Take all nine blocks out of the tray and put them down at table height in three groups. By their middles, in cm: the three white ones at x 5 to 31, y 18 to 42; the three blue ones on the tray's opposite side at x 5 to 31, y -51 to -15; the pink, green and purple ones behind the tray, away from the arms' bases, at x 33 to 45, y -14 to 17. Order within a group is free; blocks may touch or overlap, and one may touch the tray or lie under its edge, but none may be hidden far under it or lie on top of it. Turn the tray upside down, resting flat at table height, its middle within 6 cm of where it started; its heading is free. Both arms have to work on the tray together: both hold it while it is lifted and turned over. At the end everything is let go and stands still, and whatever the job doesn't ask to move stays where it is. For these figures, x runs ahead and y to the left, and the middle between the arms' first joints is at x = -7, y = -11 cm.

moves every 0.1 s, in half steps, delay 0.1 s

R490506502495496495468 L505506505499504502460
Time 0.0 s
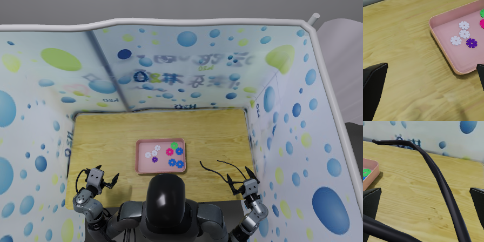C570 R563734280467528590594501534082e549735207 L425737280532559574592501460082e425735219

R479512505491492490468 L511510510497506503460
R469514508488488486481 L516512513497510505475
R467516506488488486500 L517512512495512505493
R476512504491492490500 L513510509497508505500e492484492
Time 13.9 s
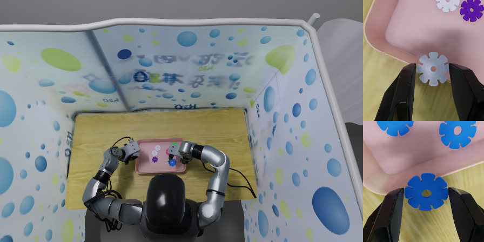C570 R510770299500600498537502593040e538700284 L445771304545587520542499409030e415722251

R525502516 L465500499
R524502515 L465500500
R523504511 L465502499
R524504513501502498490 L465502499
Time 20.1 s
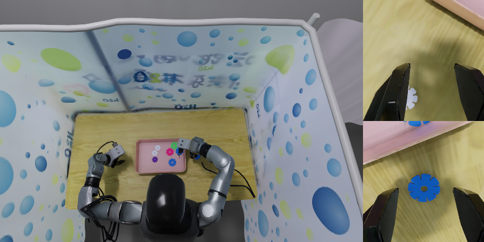C570 R519774308496600500534501594050e542700283 L430774301543586527554499416040e413720244

R489492505500492502500 L532488502502490500500
R491492504500492502500 L531490500502490500500
R489492505502492501500 L531490500502490500500
R491494504502492501500 L529490501502490500500
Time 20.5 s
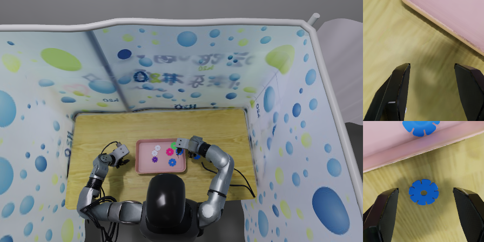C570 R517772309494600500530502595050e541699283 L436772301542586530558500419040e413720244

R488496503500492502500 L529494501501490498500
R487498505501490504500 L531498500501490498500
R487498505503490503500 L533500500501490498500
R487498507502490501500 L535498500501490498500
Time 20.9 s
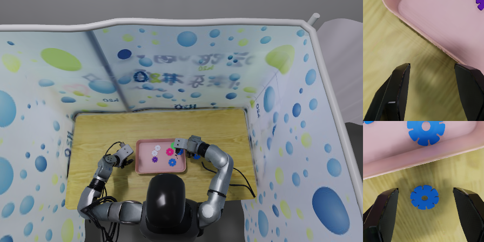C570 R514772309492600500525502597050e540699283 L441771301541585533563500422040e414722244

R487498507502490501500 L535498500501490498500
R487498507502492501500 L535498500502490500500
R490496509502492501500 L533498500500488500500
R489498507503492503500 L531500499500490500500
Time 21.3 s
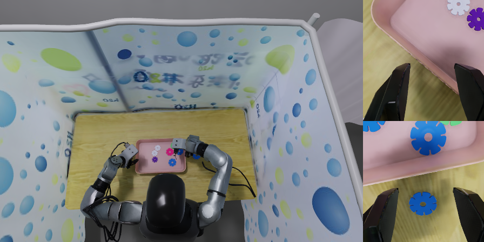C570 R512771309490599499519503598050e539699283 L447770301540584537567501426040e415725245

R490498509503492503500 L531502499500490498500
R488498509503492503500 L531502499500490498500
R488500509502492501500 L533500498500490500500
R488500509502492501500 L533500498500490500500
